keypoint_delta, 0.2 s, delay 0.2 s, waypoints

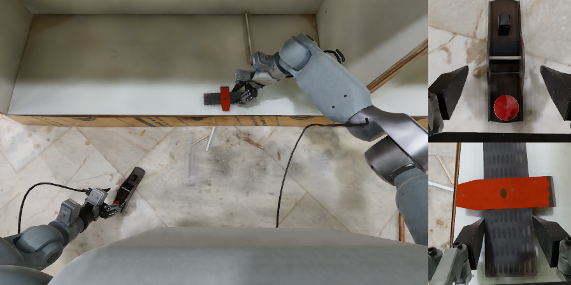R 75 795 405, -53 85 -2, -5 0 100, 50. L -355 856 44, 24 85 47, 89 -1 -45, 73. Camera 927, 0 96 27, 100 0 0

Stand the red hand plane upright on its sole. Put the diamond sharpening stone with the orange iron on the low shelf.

R500509510498501542502501457 L500503501505500496498501501
